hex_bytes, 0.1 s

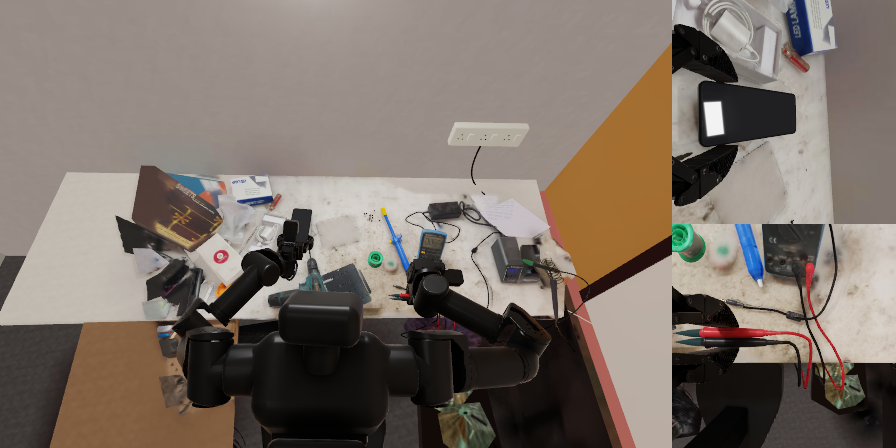R 294 1248 452, -1 100 0, -1 0 -100, 24. L -119 1268 699, 7 65 76, 100 0 -9, 80. Camera 1322, 2 86 51, 100 -2 0

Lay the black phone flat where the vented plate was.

7FB8098027F77FF7FDFFF800800800800800800730
